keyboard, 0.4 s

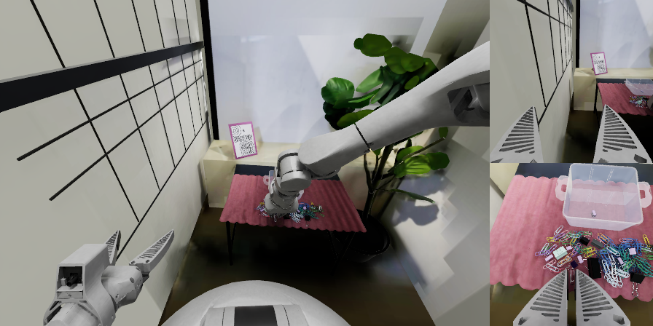R 111 585 497, 0 93 38, 100 0 0, 12. L -247 420 296, -3 33 95, 100 2 2, 119. Base. Camera 609, 0 57 82, 100 1 0

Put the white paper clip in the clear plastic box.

R> f5 z2 L> x1
